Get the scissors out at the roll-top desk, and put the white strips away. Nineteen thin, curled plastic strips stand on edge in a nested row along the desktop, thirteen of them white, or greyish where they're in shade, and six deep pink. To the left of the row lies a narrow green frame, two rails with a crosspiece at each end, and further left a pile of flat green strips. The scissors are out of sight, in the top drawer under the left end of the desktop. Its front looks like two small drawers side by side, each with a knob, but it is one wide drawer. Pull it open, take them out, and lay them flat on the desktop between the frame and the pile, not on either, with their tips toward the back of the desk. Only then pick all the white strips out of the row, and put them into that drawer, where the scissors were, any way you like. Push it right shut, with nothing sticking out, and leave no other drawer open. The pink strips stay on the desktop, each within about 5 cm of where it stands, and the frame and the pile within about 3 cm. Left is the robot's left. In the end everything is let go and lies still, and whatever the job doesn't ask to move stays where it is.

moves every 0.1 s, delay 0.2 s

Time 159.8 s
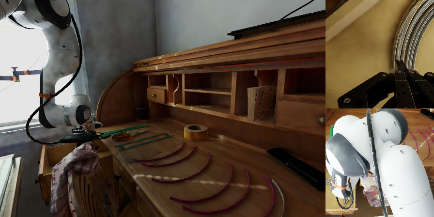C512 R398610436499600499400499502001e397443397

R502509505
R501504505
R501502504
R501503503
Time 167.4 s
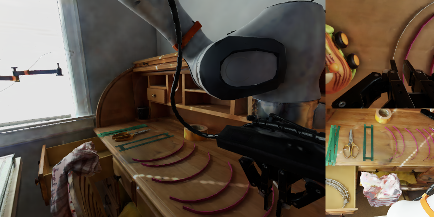C512 R552568315506600503440501580018e446443321

R501497502
R501497499
R501498497
R500500496
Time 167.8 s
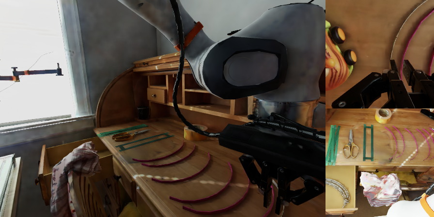C512 R553568317505600504439500579018e447444321

R499501496
R499501497
R499501498
hold
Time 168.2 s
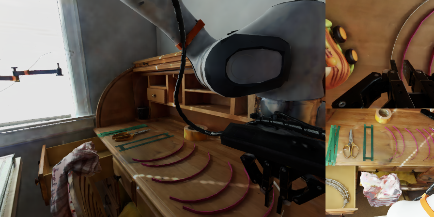C512 R553568317504600504438499579018e447444321

hold
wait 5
R508506504498500502500
R516513507496499504500
R518523508496499504500
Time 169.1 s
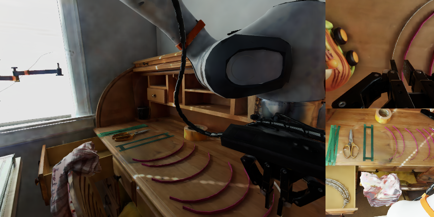C512 R553568316504600504438499579018e447445321

R519532506495500504500
R514532501495501503500
R510528496495501502500
R507518493495501501500
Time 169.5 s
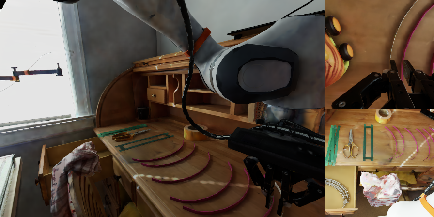C512 R556574320500600505437497578018e450451322

R506510492495501500500
R503508493495501500500
R502508493495501501500
R501508494495501501500
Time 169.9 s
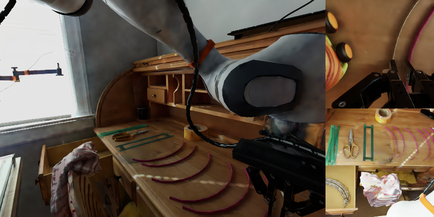C512 R558577320500600505437497578018e452456322

R502505494495501500500
R502503494495501500500
R503502494495501500500
R503501494495501500493
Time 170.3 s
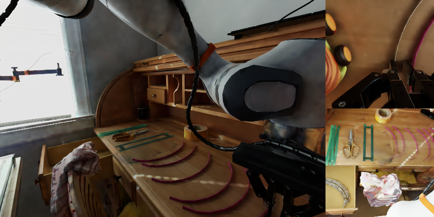C512 R557579320500600505437496578018e453457322

R503501496496501500493
R502501498497501500484
R501501499499501500490
R500501499500500500492
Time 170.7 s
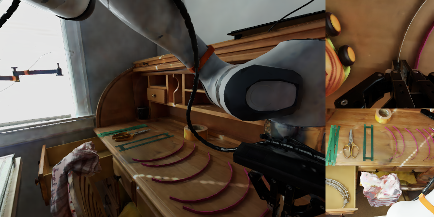C512 R558579319500600501437499578010e453458323

hold
R500500499
hold
R500490500
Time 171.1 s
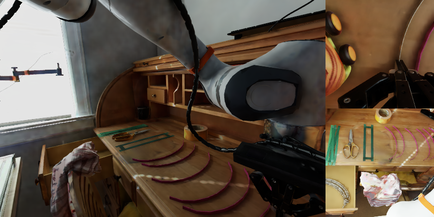C512 R558579319500600500438500578001e453458324

R499480500
R498464501
R496449501
R487439505
R478436509
R463443515
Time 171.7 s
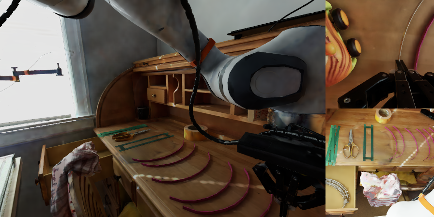C512 R560572319501600500438501578001e452455324

R449452522
R453468520
R461480516
R472490510
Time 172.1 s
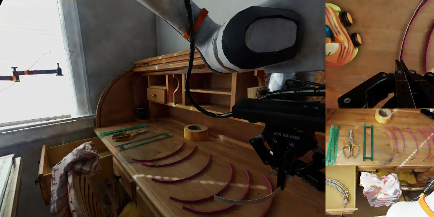C512 R556557321501600500438501578001e447444325

R480495506
R486497505
R489496505
R489497504
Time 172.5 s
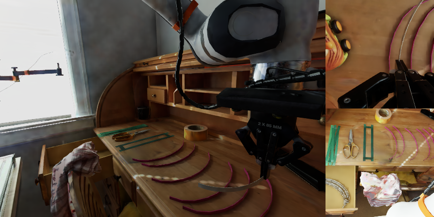C512 R551555323499600500437500578001e443438326

R488500504
R489503503
R492506502
R496506501
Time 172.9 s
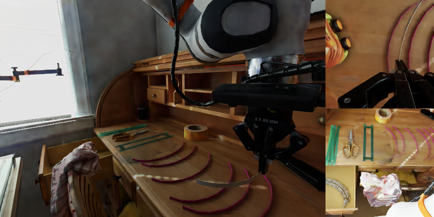C512 R550552324501600500437501578001e442435326

R500504500
R502502499
R503501500
R504500500
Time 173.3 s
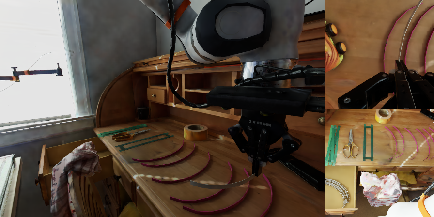C512 R547554324500600500438500578001e441434326

R504500501
R504500501
R504500501
R504500500
R503501500
R502502500
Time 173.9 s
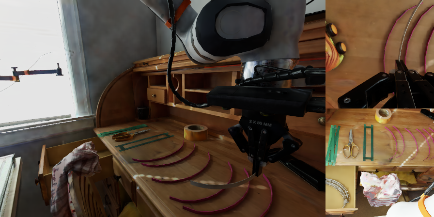C512 R547553324500600500438500578001e441434325

R502502500
R501502500
R501502500
R500502500
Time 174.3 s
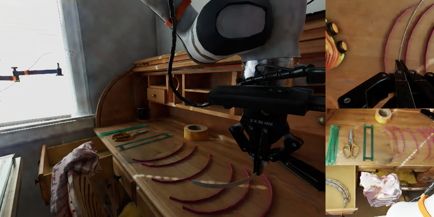C512 R548553324500600501438500578001e441434325

hold
hold
hold
hold
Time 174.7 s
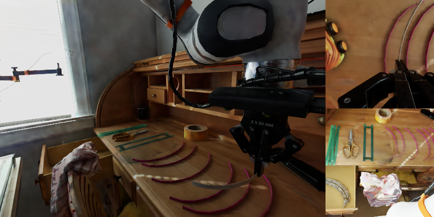C512 R548554324500600501438500578001e441435326

hold
R497500510e499499504
R491500538500496501499e496494514
R480501580500492501499e491488528
R460502627500488501499e483480544
R461501605499491501499e483480537
R438498625499488500499e472471544
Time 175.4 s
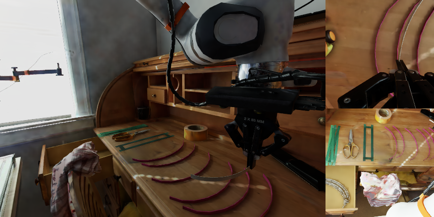C512 R547554336500600502434498575001e441434329

R411496639498485498499e459463547
R424494601498488498499e463466534
R393494617497485498499e451461539
R420493569497490497499e461468523
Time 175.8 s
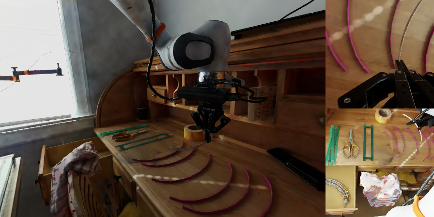C512 R532557379497600504424495564001e437431343

R388494585498485497499e449464526
R353495593498481496499e437461527
R378495568498485496499e446467519
R351495565498482495499e436464517
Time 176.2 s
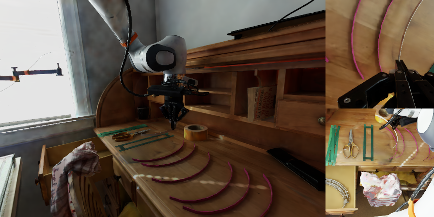C512 R504557412495600504415494552001e427425354

R400493528498488495499e452472505
R379494522498485495499e445470501
R363496514499483495499e440470497
R391496505499486495499e451475495
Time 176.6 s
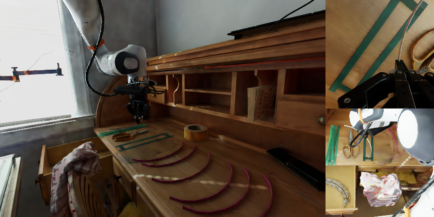C512 R464558437495600502407494535001e413418362

R384496497499486495499e447475491
R396495485500486494499e451476486
R407496479500487494499e455478483
R430495477501491495499e464482482
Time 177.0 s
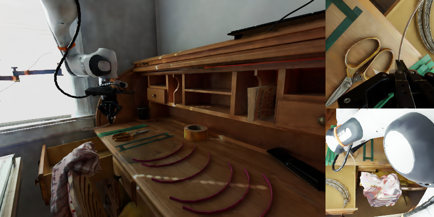C512 R427558443495600500402495519001e401413364

R462494478501495495499e475486483
R488493482502498496499
R502494485502500496499
R504496487502500496499
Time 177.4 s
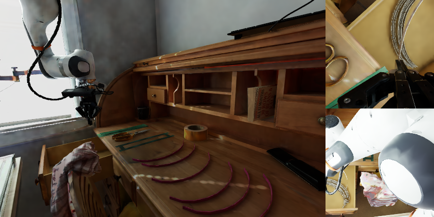C512 R406559441497600499400497509001e392410363

R504497487501500497499
R503497487501500497499
R502497488
R501497492
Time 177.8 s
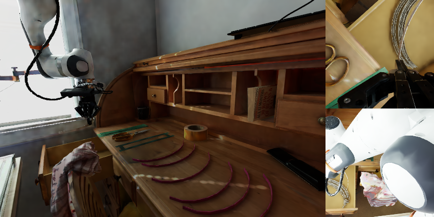C512 R406558440498600499400498509001e391409362

R500497495
R500499499
R500500501
R500501502
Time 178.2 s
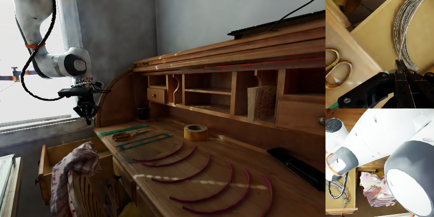C512 R406557437500600500400500509001e390408360

R500502502
R500502502
R500502502
R500502502
R500502502
R500502502
R500502502
R500502502
R500502502
R500502502
R500501502
R500501502
hold
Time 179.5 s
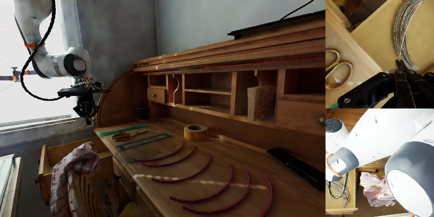C512 R406557437500600500400500509001e390408359

hold
hold
hold
hold
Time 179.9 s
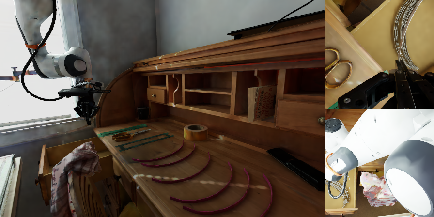C512 R406558438500600500400500509001e391409361

R494513498
R487526497500498500499
R481539496500497500499
R481536495
R484540495500498500499
R488542496500497500499
R491545497500497499499
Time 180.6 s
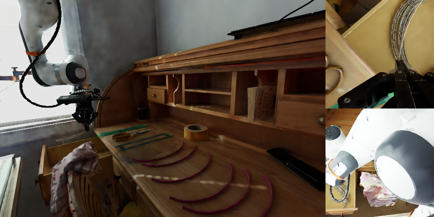C512 R403566437500600500400500506001e393412366

R492537499
R494539502
R496541504
R498546505501499500499
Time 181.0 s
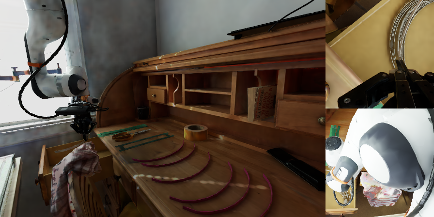C512 R400578435500600500400500503001e396418375

R498538504
R499541504
R499543504
R499547505
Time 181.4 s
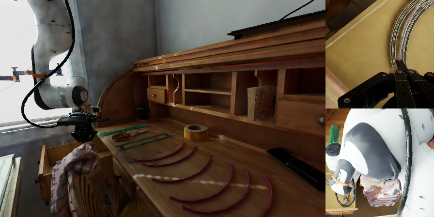C512 R400590435499600500400499503001e398426384

R498539505
R497541505
R498543506
R499547506
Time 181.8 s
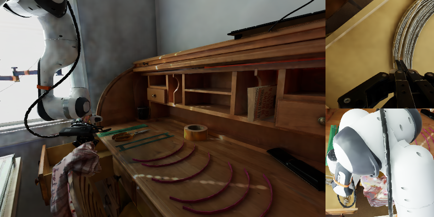C512 R400603435499600500400499502001e398437393

R499538505
R499529505
R499518506
R499509506
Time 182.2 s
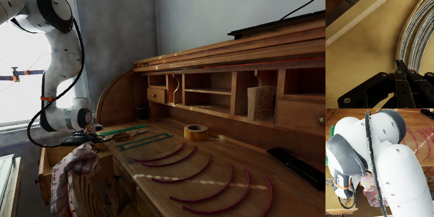C512 R400613434499600499400499502001e398446398

R499503506
R499502505
R499503504
R499503503500500499522
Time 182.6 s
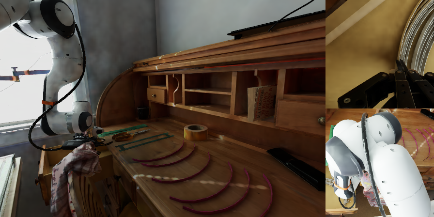C512 R400616435499600500400499502001e398449400

R499502503500500499522
R498502503500500499521
R496501501500500499512
R496479500
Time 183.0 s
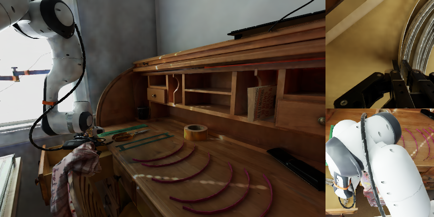C512 R401616436499600500400499502016e398449400

R497457499
R497435498500500500527
R498416495499500500527
R498428489498500501524
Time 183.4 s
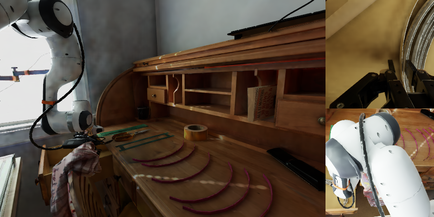C512 R400613439500600502400500502026e396445398

R499423485497500501515
R500421481497500501506
R500438480497499501500
R501454480497499500500
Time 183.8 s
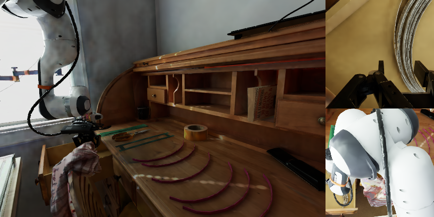C512 R399597441500600503400500503051e396433391

R501472480497499500500
R498484481497499501500
R498490483497499501500
R499490485497499501500
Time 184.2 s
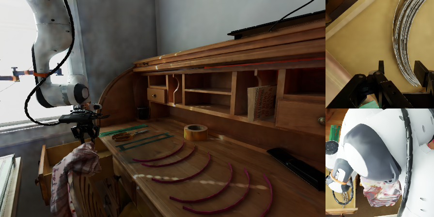C512 R400586440501600503400501504050e397424382

R500489488
R501490493
R501492496
R500496499
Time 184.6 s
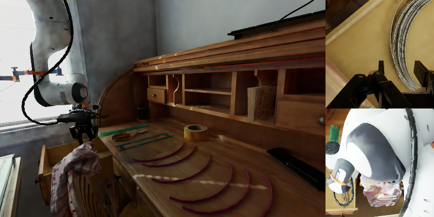C512 R400585437500600500400500503050e397423381

hold
R499503501
R500504501
R500504502
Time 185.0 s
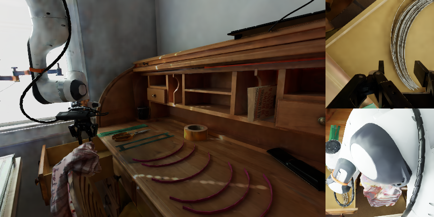C512 R400582436500600500400500503050e396421378

R500504502
R500504502
R500504502
R500503502
R500503502
R501503503
R501502503
R501501504
R501501503
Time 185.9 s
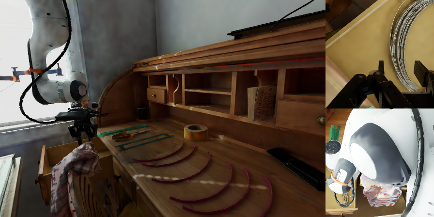C512 R399583435500600499400500503050e396421379

R501500503
hold
hold
hold
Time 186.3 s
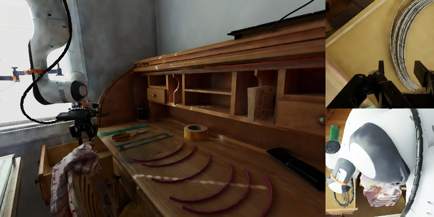C512 R400583436500600500400500503050e397422379

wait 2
R496487495498507500500
R492474491495514500500
R481478481493519501500
R471483471491522501500
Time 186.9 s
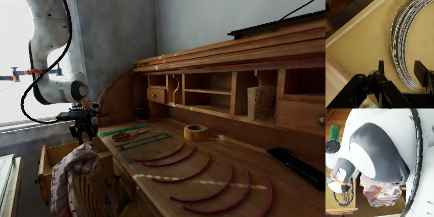C512 R400583436499600499400500506050e396421379

R474489471492517501500
R470495465492517501500
R468498462491519501500
R474496467493515501500
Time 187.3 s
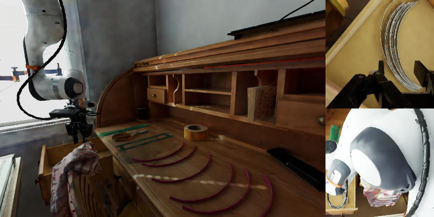C512 R394581432497600494403499524050e394419377

R471495466492517501500
R468494465492519502500
R474492470493515502500
R470491467493516502500
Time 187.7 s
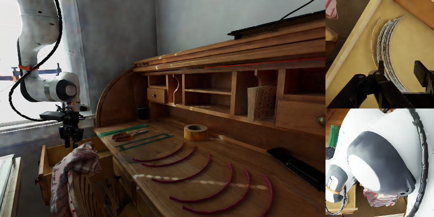C512 R385583424492599488410498543050e392419378

R468490465493518502500
R474489469494515502500
R471489467494516503500
R470488466493519503500
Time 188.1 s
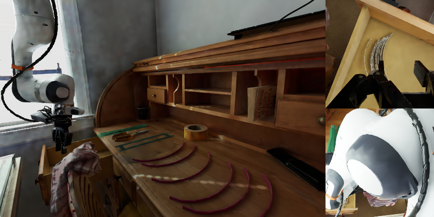C512 R377584418488598484416498555050e390418377

R477489470495516503500
R475489469495517503500
R472490467495519504500
R478491472496515503500
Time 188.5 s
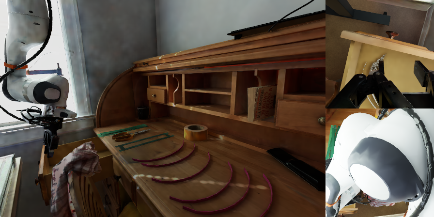C512 R368584411481596481426499568050e390418377

R479502473497514502500
R480512474497513502500
R484513478498510501500
R488525484498507501500
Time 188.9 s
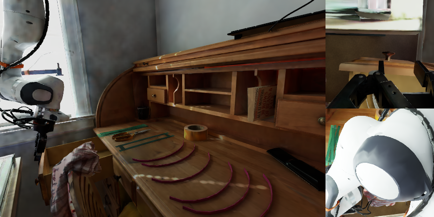C512 R360584403474595480439500579050e391418377

R493535490499504501500
R496543494
R502536500500501499500
R507525506501500498500
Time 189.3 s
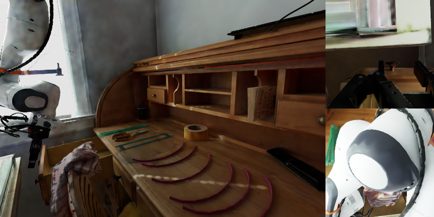C512 R358591400473594481443500582050e393424382

R512514511503499496500
R516505514504498495500
R522501517505498494500
R529500522507498492500
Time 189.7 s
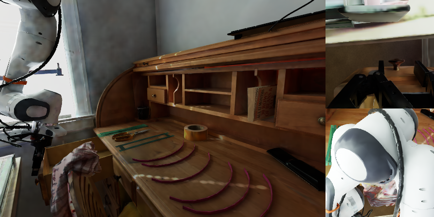C512 R360597401474595482445501583050e394430389

R540500529508499489500
R546499533510499487500
R548497535510499487500
R547498535510499487500
